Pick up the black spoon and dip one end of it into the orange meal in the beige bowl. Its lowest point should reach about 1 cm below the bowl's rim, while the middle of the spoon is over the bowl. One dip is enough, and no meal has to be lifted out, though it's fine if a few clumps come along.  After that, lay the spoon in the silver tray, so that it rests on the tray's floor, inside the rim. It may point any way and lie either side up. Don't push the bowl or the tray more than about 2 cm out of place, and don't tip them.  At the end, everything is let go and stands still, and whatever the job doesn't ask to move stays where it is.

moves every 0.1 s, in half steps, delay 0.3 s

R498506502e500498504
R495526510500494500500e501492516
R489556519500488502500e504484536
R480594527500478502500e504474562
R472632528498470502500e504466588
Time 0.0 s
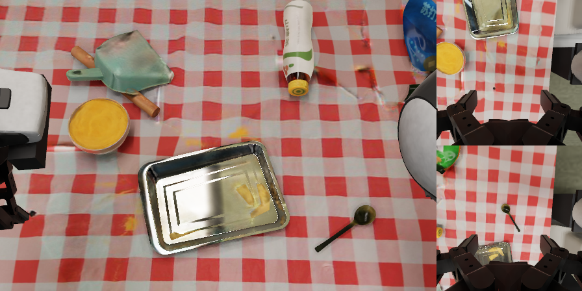C565 R564644305502600499505499400085e569558188 L437643297503600498508498400085e446558180

R464660524498464502500e504462611
R459678513496460504500e501462628
R458684501496458504500e499468638
R461684485496458504500e494474644
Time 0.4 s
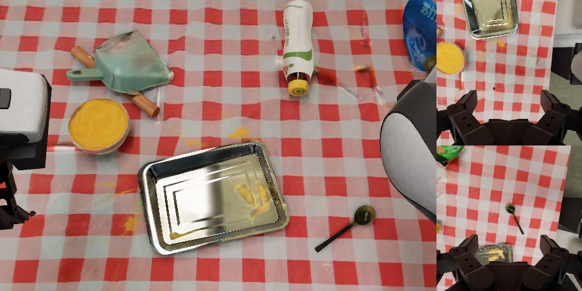C565 R562657309502600501516500401085e569555196 L437643297503600498508498400085e446558180

R464676471498458504500e490482644
R469662460498460504500e487490637
R473642452498464504500e485498627
R479618450498470502500e484502611
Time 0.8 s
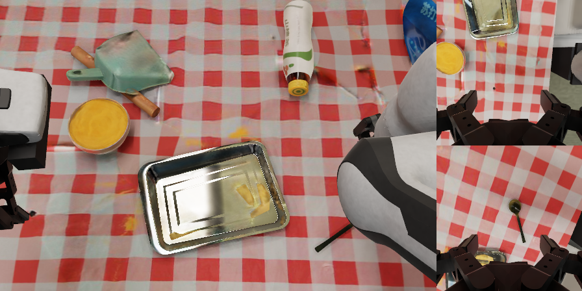C565 R557683308501600500536500407085e569551212 L437643297503600498508498400085e446558180

R485592457498476502500e486506591
R490564467500482502500e490506565
R493538481500488502500e493504542
R495522492500492502500
